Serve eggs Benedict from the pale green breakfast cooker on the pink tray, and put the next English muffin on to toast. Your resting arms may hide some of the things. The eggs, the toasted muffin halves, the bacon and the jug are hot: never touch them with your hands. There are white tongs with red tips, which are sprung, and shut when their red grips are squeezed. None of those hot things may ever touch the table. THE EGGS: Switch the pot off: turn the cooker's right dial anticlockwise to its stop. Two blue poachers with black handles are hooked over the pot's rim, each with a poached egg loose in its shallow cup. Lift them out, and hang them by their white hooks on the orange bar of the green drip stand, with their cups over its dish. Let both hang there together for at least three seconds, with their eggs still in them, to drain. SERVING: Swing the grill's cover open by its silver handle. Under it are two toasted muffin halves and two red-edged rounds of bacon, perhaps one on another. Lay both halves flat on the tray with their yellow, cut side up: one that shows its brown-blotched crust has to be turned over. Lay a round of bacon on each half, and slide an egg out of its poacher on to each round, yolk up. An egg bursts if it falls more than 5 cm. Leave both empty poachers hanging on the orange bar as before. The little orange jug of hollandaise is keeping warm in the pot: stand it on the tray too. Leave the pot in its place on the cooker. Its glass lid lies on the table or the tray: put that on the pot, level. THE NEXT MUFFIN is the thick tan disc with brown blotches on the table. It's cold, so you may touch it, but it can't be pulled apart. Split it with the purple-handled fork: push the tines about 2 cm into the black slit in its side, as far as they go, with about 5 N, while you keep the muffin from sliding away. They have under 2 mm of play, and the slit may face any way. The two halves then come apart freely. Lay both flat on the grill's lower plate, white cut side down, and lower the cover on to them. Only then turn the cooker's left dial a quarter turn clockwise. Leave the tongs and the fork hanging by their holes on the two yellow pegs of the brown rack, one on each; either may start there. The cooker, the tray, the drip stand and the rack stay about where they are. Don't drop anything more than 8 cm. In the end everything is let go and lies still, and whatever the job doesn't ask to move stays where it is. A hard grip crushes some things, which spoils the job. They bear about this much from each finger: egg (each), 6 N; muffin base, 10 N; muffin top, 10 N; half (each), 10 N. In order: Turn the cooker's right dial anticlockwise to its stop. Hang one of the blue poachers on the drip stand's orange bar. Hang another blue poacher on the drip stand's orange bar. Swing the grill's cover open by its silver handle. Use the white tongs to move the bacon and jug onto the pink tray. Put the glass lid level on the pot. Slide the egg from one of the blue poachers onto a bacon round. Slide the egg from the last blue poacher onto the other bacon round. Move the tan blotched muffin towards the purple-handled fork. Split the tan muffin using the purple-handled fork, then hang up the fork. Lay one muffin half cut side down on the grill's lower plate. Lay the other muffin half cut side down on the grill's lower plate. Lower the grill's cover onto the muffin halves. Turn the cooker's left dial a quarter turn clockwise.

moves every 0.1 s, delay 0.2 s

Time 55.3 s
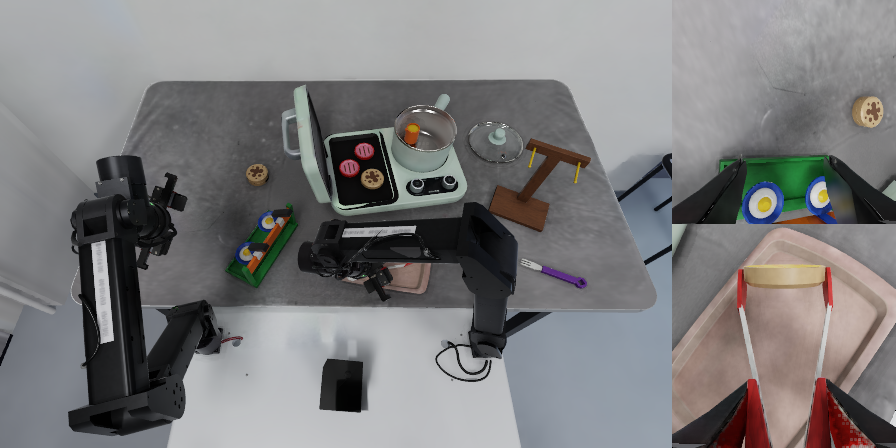C561 R522702333546582533546509412042 L419665342491587549534457584045

R504513497497499494500
R501509497499499496500
R499509495499499497500
R495506493
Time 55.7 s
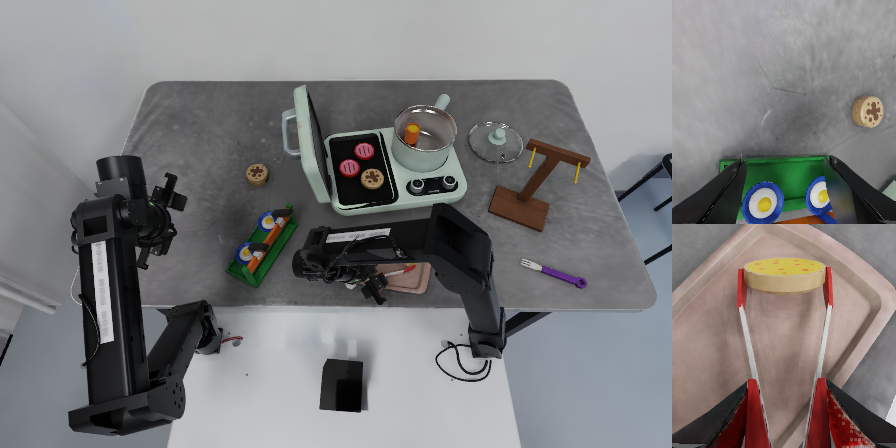C561 R522708332551581529548502412042 L419665342491587549534457584045

R493503492
R494500493499500499500
R497497493497500501500
R501493495494501506500
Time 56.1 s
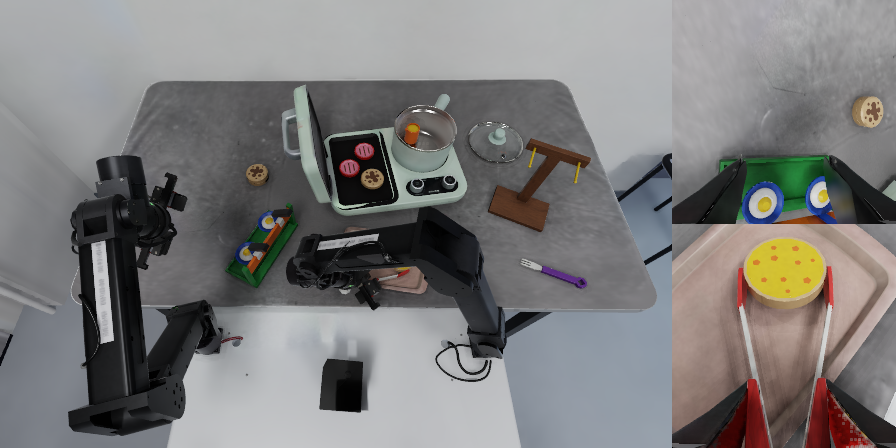C561 R518710329550581530549502413042 L419665342491587549534457584045

R502489497491500511500
R505487500489500514500
R507486501488499515500
R509487501488498515500
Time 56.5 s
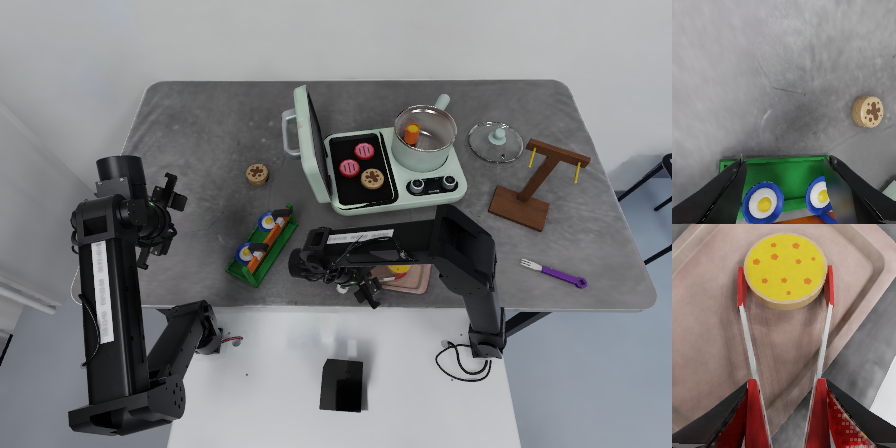C561 R517708329540589523547502412042 L419665342491587549534457584045

R509487502489498515500
R510488502489497515500
R510488503488497516500
R511490503488497516500
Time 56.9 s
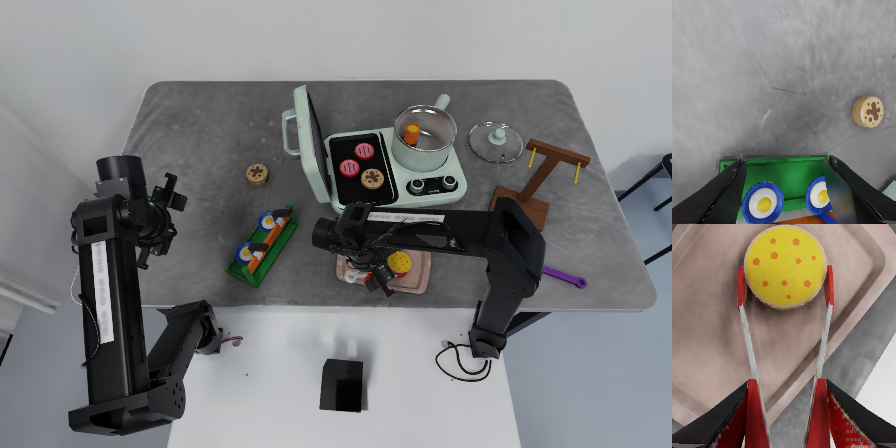C561 R519702330518598511547501412042 L419665342491587549534457584045

R511491503488498517500
R511491503489498517500
R511491503489497517500
R511493504489497517500
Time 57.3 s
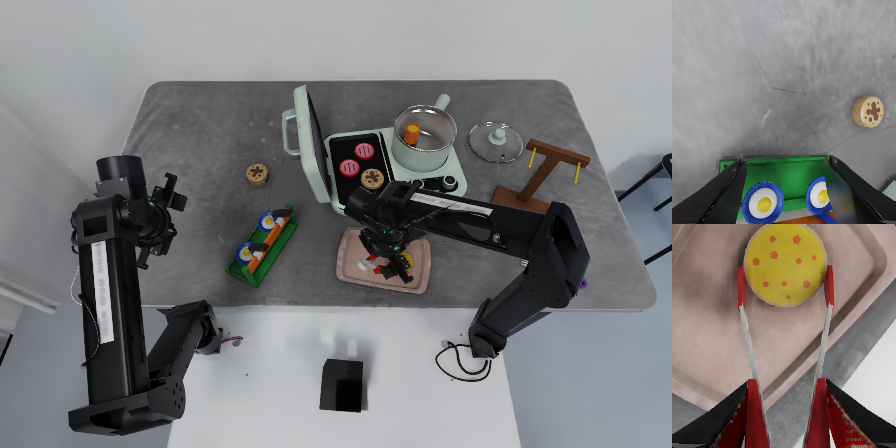C561 R523698332494600497546500411042 L419665342491587549534457584045

R512495504489497517500
R513496504489497517500
R514497504489497516500
R514497504490497516500
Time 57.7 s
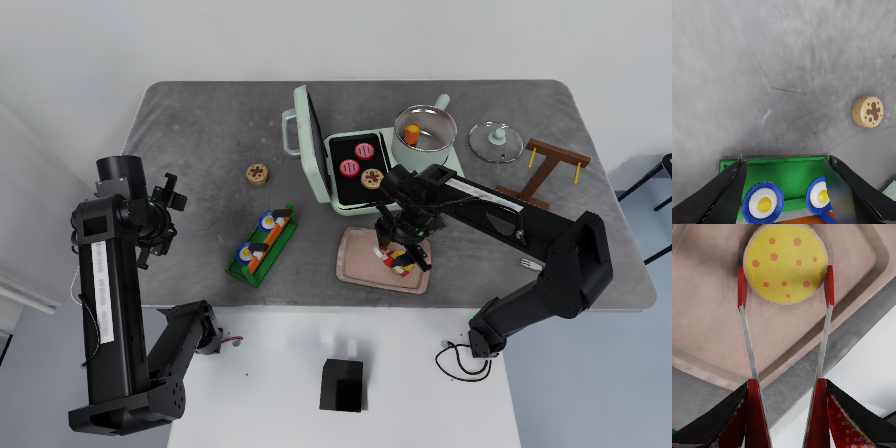C561 R527695334468593482547499412042 L419665342491587549534457584045

R514498504490497516500
R514500503491497515500
R513501503492497513500
R509502501496497507500
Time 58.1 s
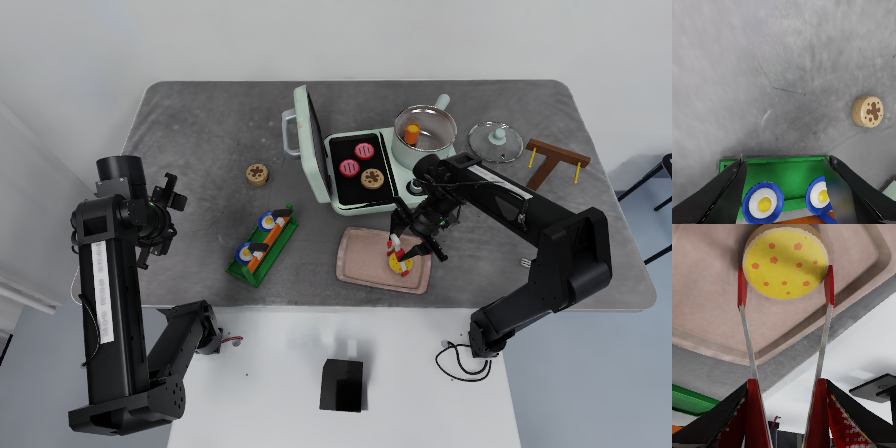C561 R532693337448580471547498412042 L419665342491587549534457584045

R505502499499497502500
R503502498
R502502499
R502502499
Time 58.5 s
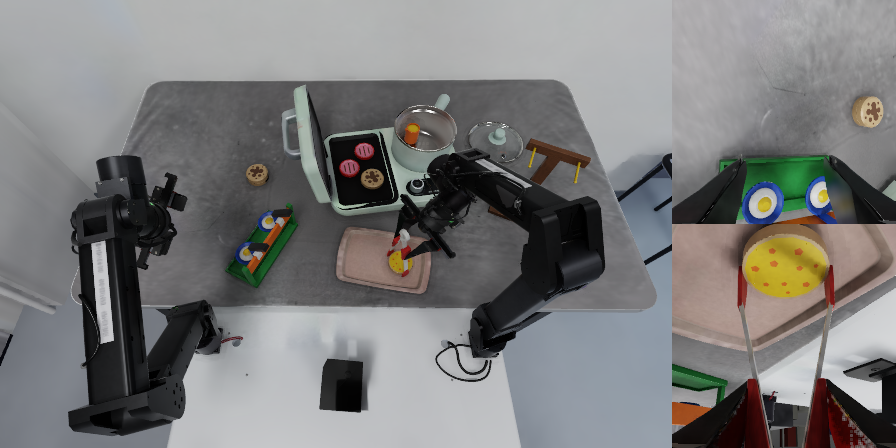C561 R533693337442575467549499413042 L419665342491587549534457584045

R503502499
R502502499
R502502499
R502502499
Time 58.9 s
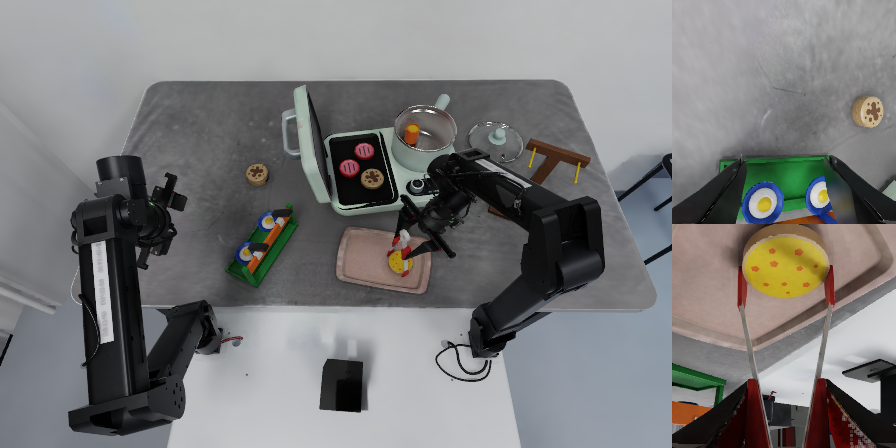C561 R533693337442575467549499413042 L419665342491587549534457584045

R502501499
R502501499
R502501499
R502501499
R502501500500500499509
R502501500
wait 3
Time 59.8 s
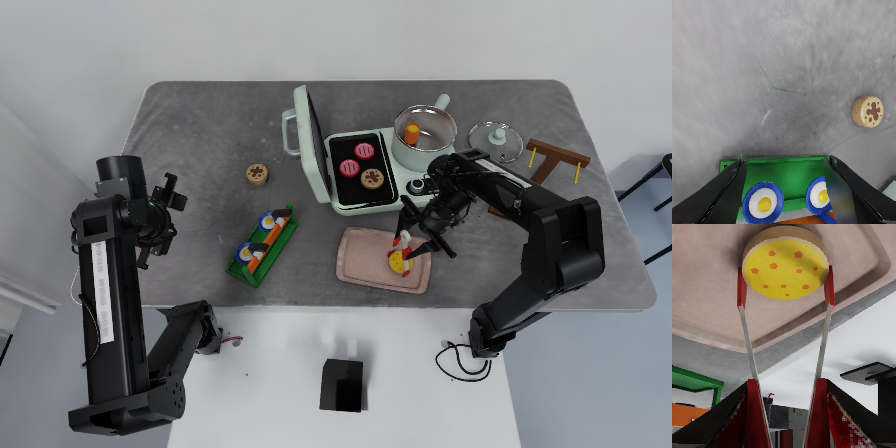C561 R534693337443575467550500413043 L419665342491587549534457584045

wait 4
R502501501498500501500
R503501502498500503500
R502501501498500503500
hold
R500501500500499501514
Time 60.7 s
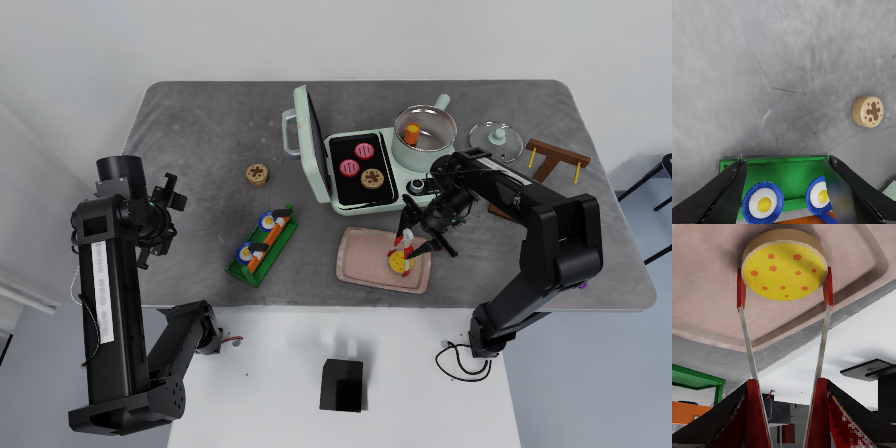C561 R534693338442574466549499413043 L419665342491587549534457584045

hold
R499499499500500501496
R495495500500500503489
R495495500500500503493
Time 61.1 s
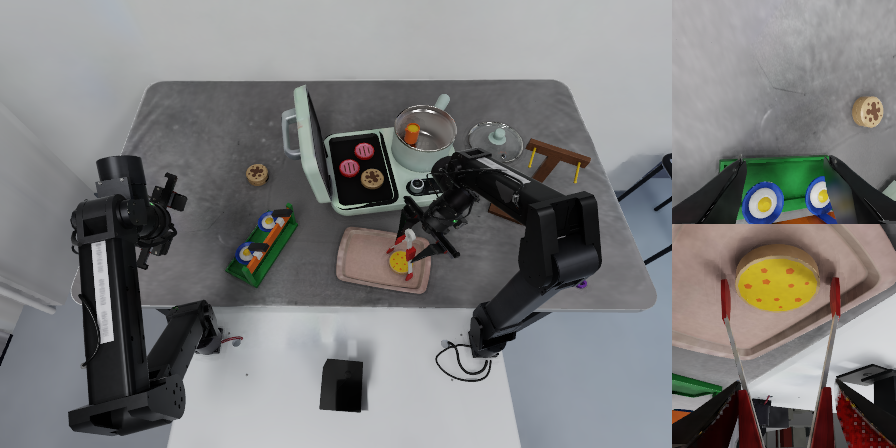C561 R536695338444575465550497413052 L419665342491587549534457584045

R496496501500500503500
R497497501
R498498500
hold
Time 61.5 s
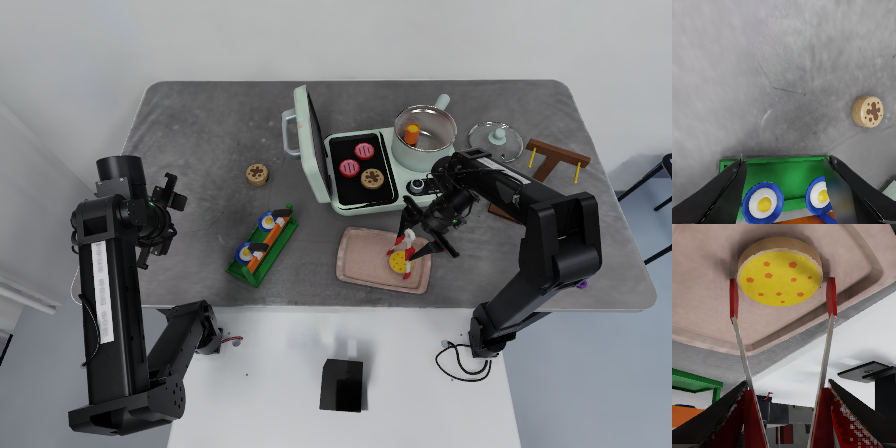C561 R535694338442574465550498413047 L419665342491587549534457584045

hold
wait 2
R500491500
R500482500
R500477500
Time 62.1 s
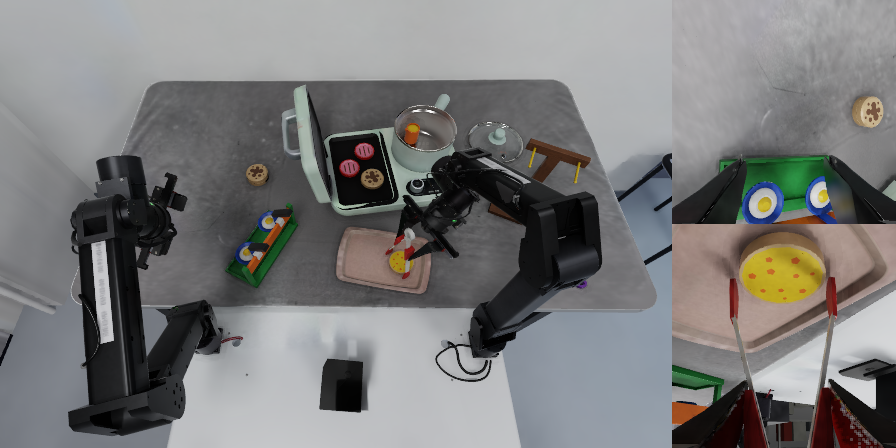C561 R535693338442573465550498413047 L419665342491587549534457584045

R500477498500500501500
R497484504506497497500
R494489512511493494500
R494493521518490490500
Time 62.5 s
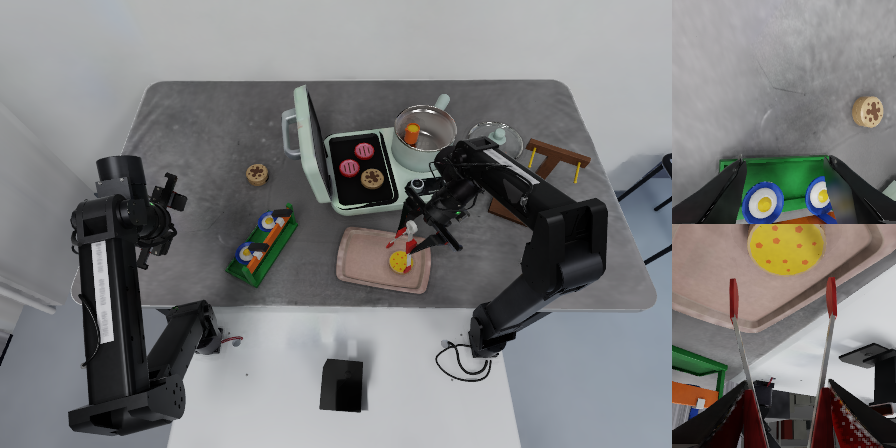C561 R534685338441574466550500414047 L419665342491587549534457584045

R496494526521488488500
R498493532523486488500
R499493537524484489500
R497493542524482489500
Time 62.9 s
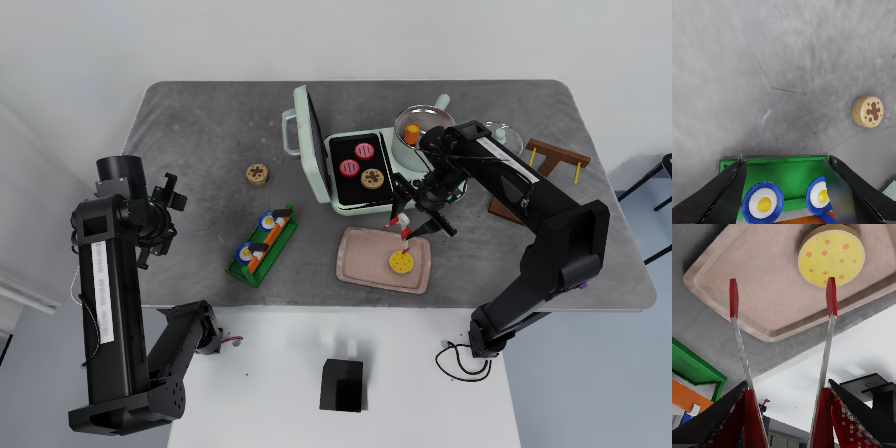C561 R531681347456587478564514425047 L419665342491587549534457584045

R495492545523481489500
R491495550522479489500
R489497553521478489500
R488502554520477487500
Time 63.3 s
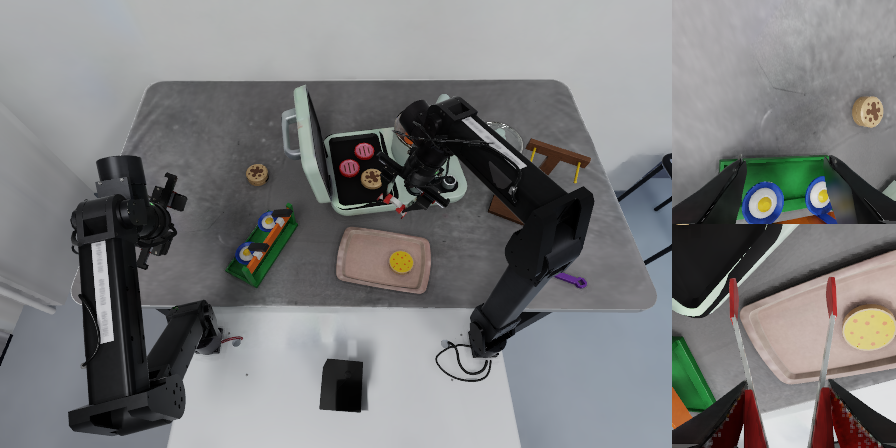C561 R529677363470595495582523448047 L419665342491587549534457584045

R488505555519478486500
R490510553519478485500
R492514552519478485500
R494517550520478486500
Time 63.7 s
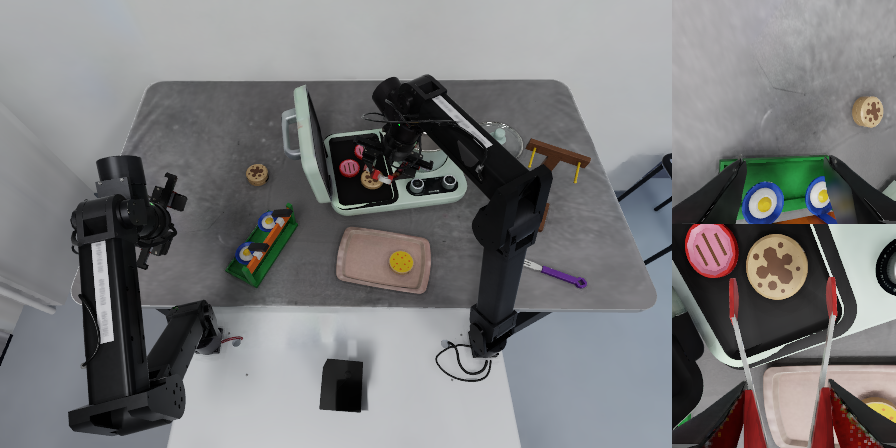C561 R523679382484598510596518478047 L419665342491587549534457584045

R494518549520479487500
R494517543518482489500
R494516537515485491500
R497510523510491495500
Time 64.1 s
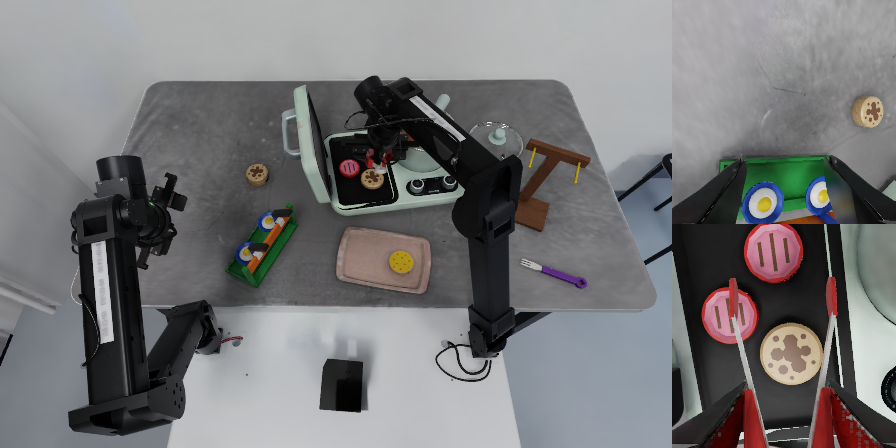C561 R521686397494596528600504506047 L419665342491587549534457584045

R499504513506496497500
R500500508504499499500
R500499507503500499500
R500499506
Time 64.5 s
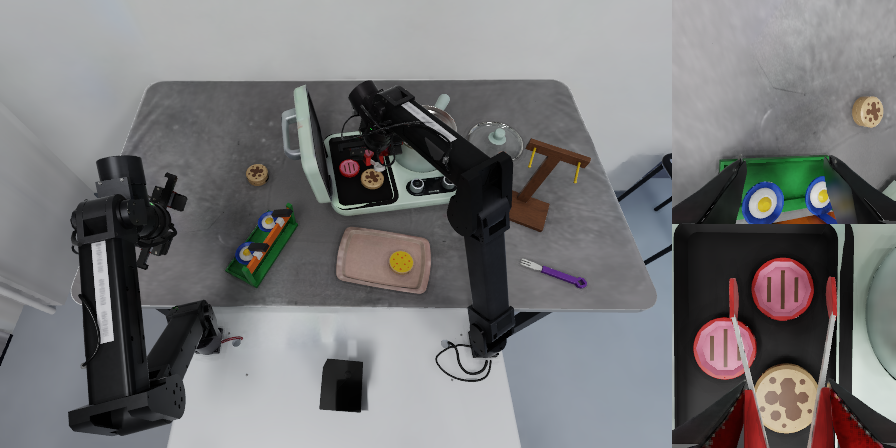C561 R521688402496594533599499515047 L419665342491587549534457584045

R500499506
R500500505
R499500503
hold
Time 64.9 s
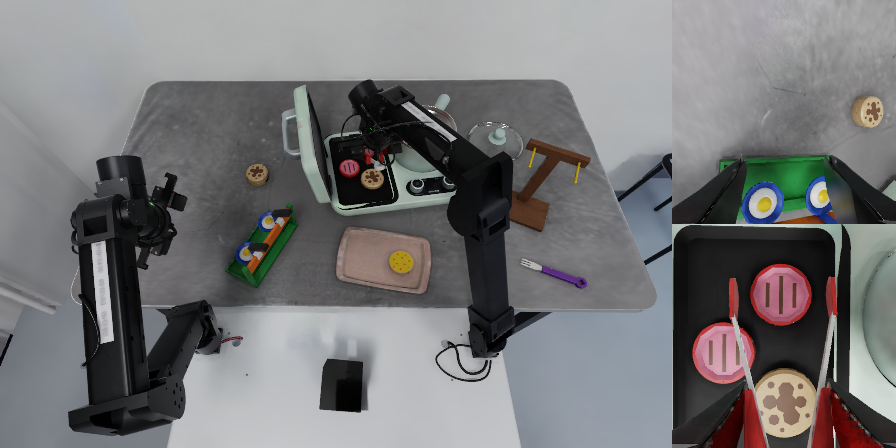C561 R521688403496594534599499514047 L419665342491587549534457584045

hold
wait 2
R500508500
R500515499
R500517499499500500500
